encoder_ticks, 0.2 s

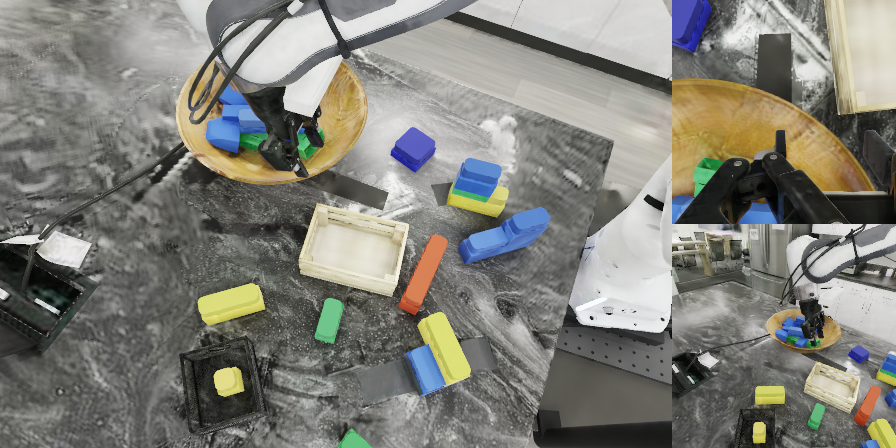R joints -10 20 15 -95 -1 94 8, 550 48 124, -37 3 -93, 6 100 1, 60. Camera 385 428 697, 13 -43 -89, -95 -31 1
1938,2278,2222,963,2032,3119,2142,60

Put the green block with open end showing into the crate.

1889,2177,2187,811,2022,3348,2087,81
